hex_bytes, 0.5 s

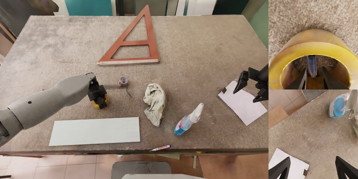R 425 451 231, -14 97 -21, -85 -1 53, 71. L -218 769 366, 0 100 0, -87 0 -50, 24. Base. Head 0 61. Camera 796, 0 87 49, 100 0 0

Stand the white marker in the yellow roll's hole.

8008008008008008003478C27F66CD7D686582FB8C800800800800800
